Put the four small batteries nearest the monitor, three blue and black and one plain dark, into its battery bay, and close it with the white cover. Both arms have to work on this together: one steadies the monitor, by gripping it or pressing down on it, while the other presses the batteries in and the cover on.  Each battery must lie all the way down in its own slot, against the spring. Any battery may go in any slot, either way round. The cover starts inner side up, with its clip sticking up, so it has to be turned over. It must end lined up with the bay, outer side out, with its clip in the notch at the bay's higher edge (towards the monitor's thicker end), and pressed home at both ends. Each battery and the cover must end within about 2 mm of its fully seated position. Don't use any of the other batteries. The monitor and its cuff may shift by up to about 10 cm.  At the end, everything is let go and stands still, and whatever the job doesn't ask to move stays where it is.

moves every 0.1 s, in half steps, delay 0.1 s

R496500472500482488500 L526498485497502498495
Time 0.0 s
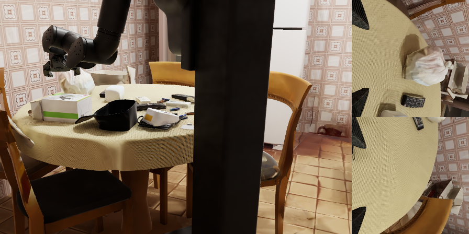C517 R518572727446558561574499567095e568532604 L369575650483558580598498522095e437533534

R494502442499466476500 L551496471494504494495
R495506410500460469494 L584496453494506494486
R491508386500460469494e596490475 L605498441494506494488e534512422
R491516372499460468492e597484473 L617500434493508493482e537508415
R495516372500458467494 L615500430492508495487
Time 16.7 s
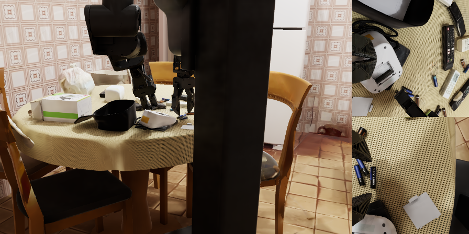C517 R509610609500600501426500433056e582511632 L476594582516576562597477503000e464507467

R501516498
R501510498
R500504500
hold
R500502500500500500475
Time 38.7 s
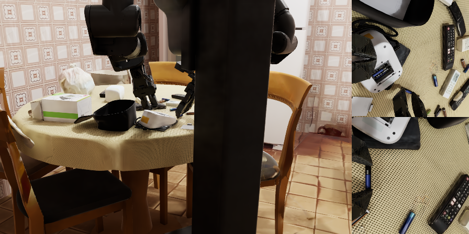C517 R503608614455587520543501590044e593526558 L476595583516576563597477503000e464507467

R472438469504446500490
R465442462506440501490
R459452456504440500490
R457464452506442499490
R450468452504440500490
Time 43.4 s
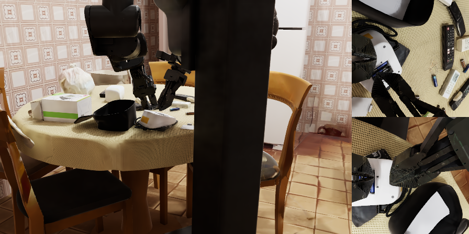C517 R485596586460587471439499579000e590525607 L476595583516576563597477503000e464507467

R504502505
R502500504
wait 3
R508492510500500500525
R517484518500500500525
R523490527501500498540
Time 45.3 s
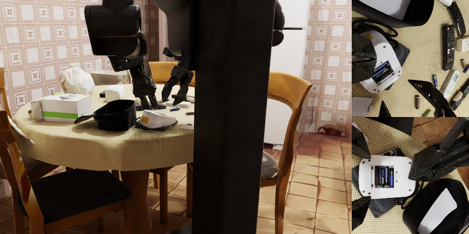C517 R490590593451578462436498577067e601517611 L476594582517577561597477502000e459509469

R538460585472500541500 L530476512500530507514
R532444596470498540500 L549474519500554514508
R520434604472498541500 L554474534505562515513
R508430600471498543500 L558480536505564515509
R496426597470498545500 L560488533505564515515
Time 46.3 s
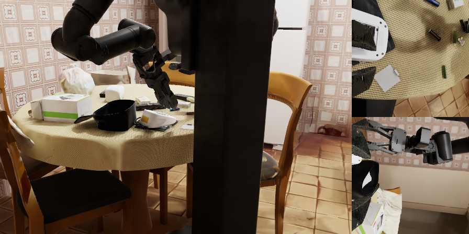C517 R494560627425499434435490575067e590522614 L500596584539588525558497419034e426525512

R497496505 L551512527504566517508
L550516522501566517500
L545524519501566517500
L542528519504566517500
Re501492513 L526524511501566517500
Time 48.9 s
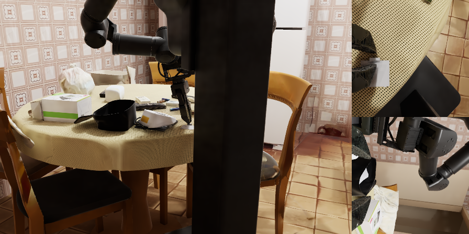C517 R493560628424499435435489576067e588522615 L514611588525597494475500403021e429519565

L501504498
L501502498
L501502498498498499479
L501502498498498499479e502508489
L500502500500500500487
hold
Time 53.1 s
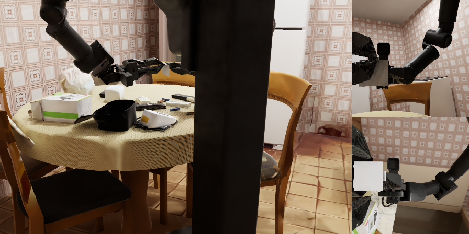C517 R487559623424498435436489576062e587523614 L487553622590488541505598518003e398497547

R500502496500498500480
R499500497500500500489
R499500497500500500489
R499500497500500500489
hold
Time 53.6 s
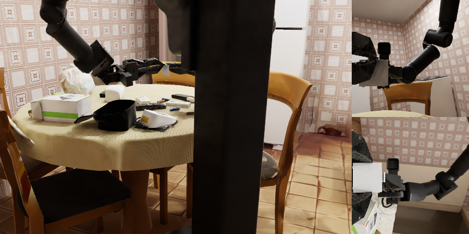C517 R487559623424498435435489575053e587523614 L487553622590488541504598518003e398497547

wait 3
L501498498500500500528
L500498500500500500528
L497500501500500500522
L496502502500500500509
L496502502
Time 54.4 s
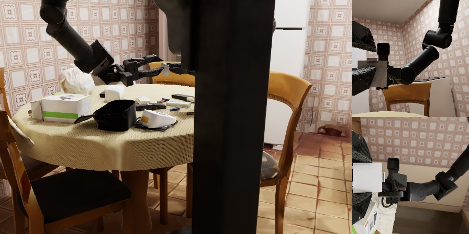C517 R487559622424498435435489575053e587523614 L487553622590488541505598518029e398497547

hold
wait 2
R508508495 L489502491
R515514491 L478504482
R514530474507502488490 L467520463486494519500
R509540459515502476490 L461532445472488537500
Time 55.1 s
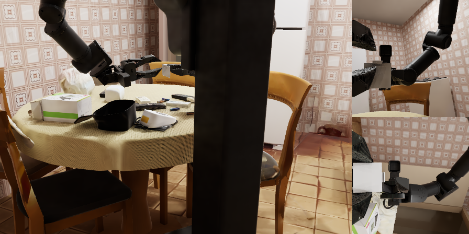C517 R488562620423502436436489576053e591522613 L484556618590496543498599514030e396494542

R513542449518502471490 L466530429470486540493
R510542450521502471490 L478536422470488540493
R510542447521502471490 L486544420471488539485
R506538449521502471490 L490548423471486539489
R505540447519502470490 L497554422470486540486
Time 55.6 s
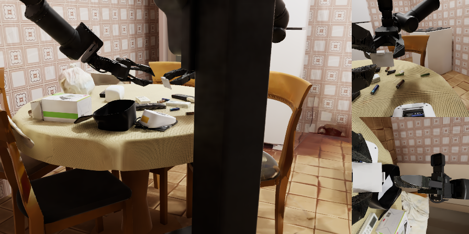C517 R489575608426535442437493577053e603515612 L477570599576543548460590483017e390483521

R501538449519502470490 L499556426470486540490
R500540448518502471490 L504564429469488537487
R496538450520502472490 L508570434468488536493
R495540452520502472490 L512560455474490531500
R489536453519502474490 L514546474481492523500e508540521
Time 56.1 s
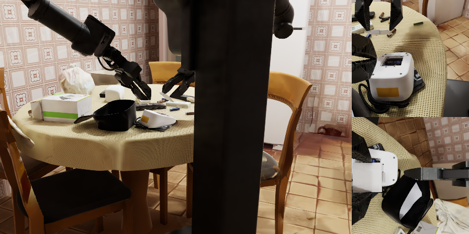C517 R489588597439565455438497579053e606514611 L475587584548579538435561455000e391482515

R483540459519502474490 L510534488491496511500e508532514
R478540460519502474490 L513526494
R479530470519502474490 L500522500
R479518477517502473490 L499514497
R480502490510500488490 L501508498
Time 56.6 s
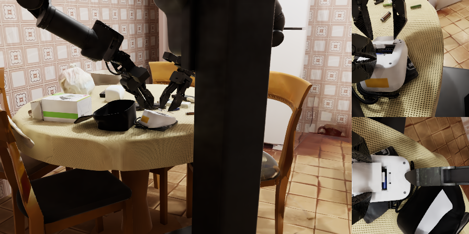C517 R488600590461587471441500581053e596522609 L476594582543583536433556452000e392488518

R481490493e484510495 L501506498
R494496501e500504493
hold
hold
hold
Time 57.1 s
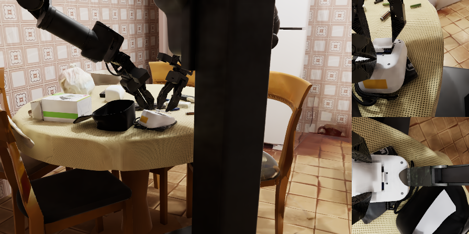C517 R486599589460587471440499580053e591524608 L476594582543583536433556452000e392488519

hold
R496504500 L499504497
R489508498499502502490 L499506497
R492508497 L498506499
R498506496 L498508499
R499506497 L497508498
R498506499 L495506497
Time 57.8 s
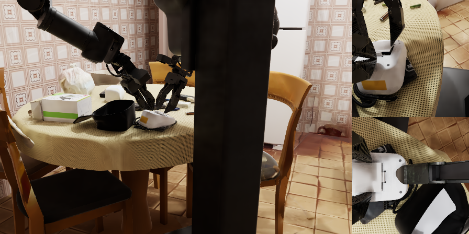C517 R485600589459587471441499581053e591525607 L477595583544582536433557452000e392489519

R498506499 L495506497
R498506499 L495506497
R498504499 L495506497
R500504500 L495504497
R500504500500500500514 L495504497
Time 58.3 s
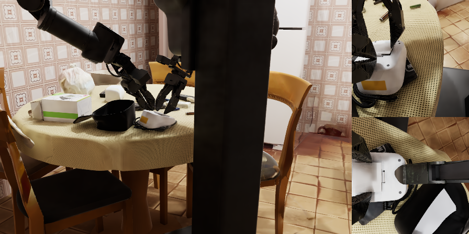C517 R484601589459587471441499581053e590525607 L477595583544582536433557452000e392489519

R500502500500500500509 L495504497
R500502500500500500506 L495504497
L495504497
L495504497
L495504497
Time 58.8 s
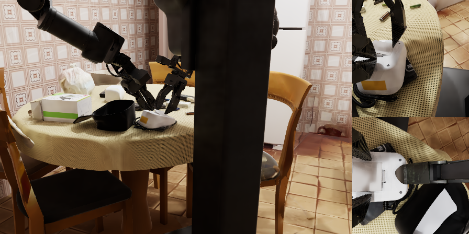C517 R484602589459587471441499581061e591525608 L477595583544582536433557452000e392489519

L495504497
R508484505500500500493 L495504497
R518468513500500500493 L495504497
R525480520500500500460 L495504497
R527500521501500498460 L495504497
R518508513501500498460 L495504497
R505506503500500500469 L495504497
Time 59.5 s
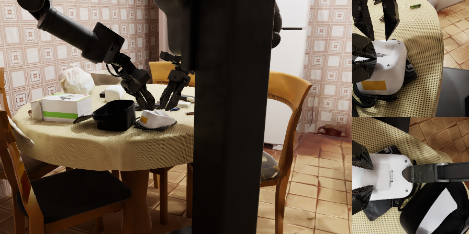C517 R488598592459586471441499580012e594523609 L477595583544582536433557452000e392489519

R502506501501500498481 L495504497
R502506501501498498493 L495504497
R500510500 L495504497
R501514503 L495504497
R502514501 L495504497
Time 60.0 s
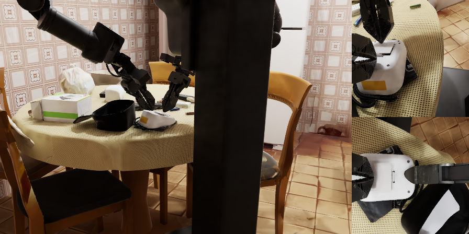C517 R488600592460587471440499580000e594523609 L477595583544582536433557452000e392489519

R502512501 L495504497
R501508498 L495504497
R501506498 L495504497
R503492499 L495504497
R503480499 L495504497
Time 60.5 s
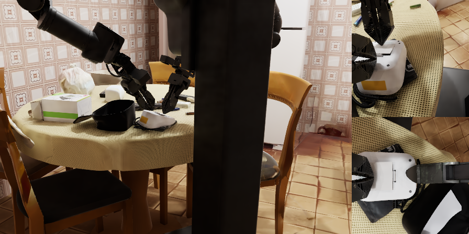C517 R488601592460587471440499580000e593524609 L477595583544582536433557452000e392489519

R475472480 L495504497
R450472464 L495504497
R456484468 L497504498
R481502488 L497504498
R500514504 L495504497
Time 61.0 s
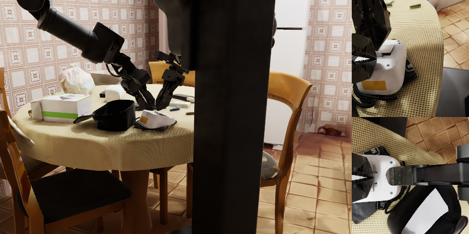C517 R482598587460587471440499580000e588526608 L477595583544582536433557452000e392489519

R502512501 L495504497
R500508500 L497504498
R500504500 L497504498
R502492501 L497498498
R502480501 L498492496
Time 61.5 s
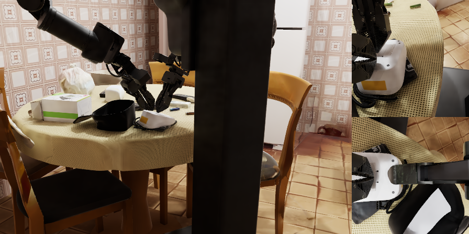C517 R482599587460587471440499580000e588526608 L477595583544582536433557452000e392489519

R500482500 L497492498
R501494503 L500494500
R502500504 L502496501
R502500504 L502496501
R502500504 L502496501
R502500504 L502496501
L502496501
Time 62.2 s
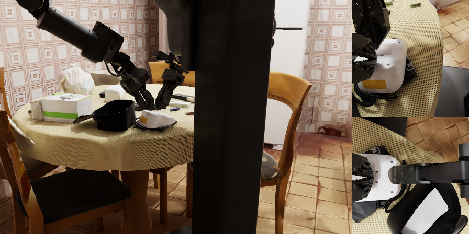C517 R482596587460587471440499580000e588526608 L476594582543583536433556451000e392488518

L502496501
L502498501
L502498501
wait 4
R505490503500500500514 L502490501
R512480507500500500513 L501482503
R522474518500502500534 L497474501500500500514
R531472526501502498528 L494466499500500500507
R539478529501500498540 L486452496500500500527
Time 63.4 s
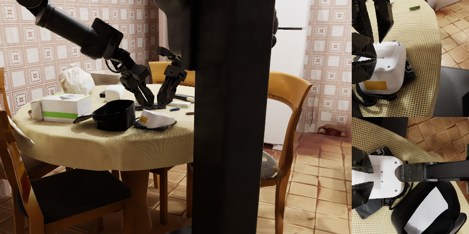C517 R486591590460587471440499580028e592523610 L476589581543583535433556451007e392485515

R540484530500500500531 L481440493502500501522
R533492526500500500531 L482450496502498501528
R527496517500500500519 L486466496502498501518
R513498506498500499511 L493482500502500501511
R504500500 L495494504
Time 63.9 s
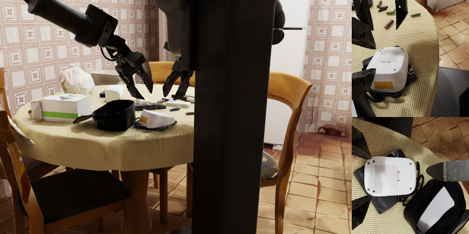C517 R493589596460587472440499580068e599519612 L473580578543583535433555451039e391478507

L497498505
L498500503
hold
hold
hold
hold
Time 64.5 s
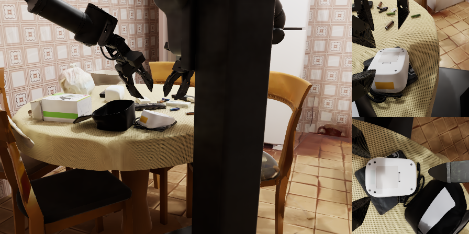C517 R493589595461587471440499580069e599518612 L473579579543583535432556452040e391477507

hold
hold
hold
hold
hold
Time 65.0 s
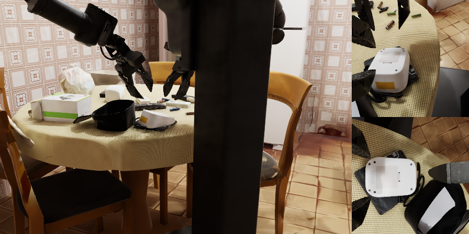C517 R493589595461587471440500580069e599519612 L472579579543583535432555451040e391477507

hold
hold
hold
hold
hold
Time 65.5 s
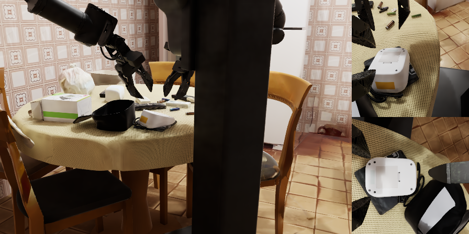C517 R493589595461587471440500580069e599519612 L472579579543583535432555451040e391478507

done
